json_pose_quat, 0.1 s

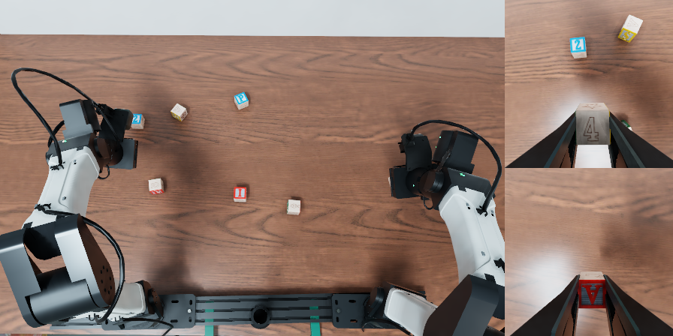R 291 -315 104, 41 5 -91, 12 -99 0, 30. L 358 325 100, 41 -5 -91, -11 -99 0, 31. Camera 27 24 892, 34 0 -94, 0 -100 0
{"right": {"position": [0.291, -0.315, 0.104], "rotation": [0.012, -0.976, -0.059, -0.211], "gripper": 0.030}, "left": {"position": [0.358, 0.325, 0.100], "rotation": [0.012, 0.976, -0.055, 0.212], "gripper": 0.031}}

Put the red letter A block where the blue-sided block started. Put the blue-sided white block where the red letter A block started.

{"right": {"position": [0.306, -0.351, 0.100], "rotation": [0.010, -0.978, -0.025, -0.209], "gripper": 0.000}, "left": {"position": [0.356, 0.360, 0.093], "rotation": [0.007, 0.979, -0.015, 0.205], "gripper": 0.000}}
